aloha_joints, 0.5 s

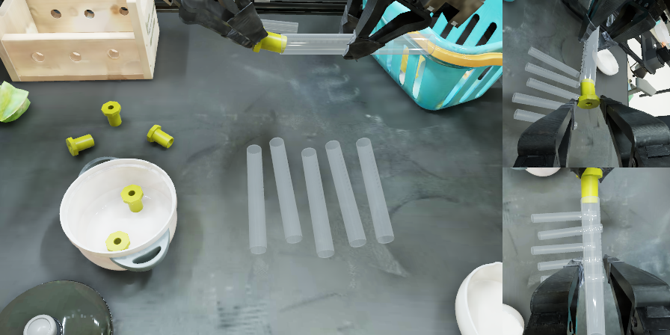R joints -18 -14 28 13 48 -24, 76 -97 187, -1 49 -87, 100 2 0, 19. L joints 26 1 26 -75 39 45, 75 -4 192, -30 -81 -50, -71 -16 68, 22. Camera -266 1 426, 62 -2 -78, 0 -100 2
[0.450, 0.025, 0.455, -1.303, 0.672, 0.787, 0.35, -0.308, -0.239, 0.483, 0.219, 0.831, -0.419, 0.28]

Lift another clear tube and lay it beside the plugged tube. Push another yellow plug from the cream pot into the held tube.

[0.441, 0.022, 0.471, -1.362, 0.641, 0.834, 0.00, -0.306, -0.239, 0.484, 0.216, 0.830, -0.416, 0.00]
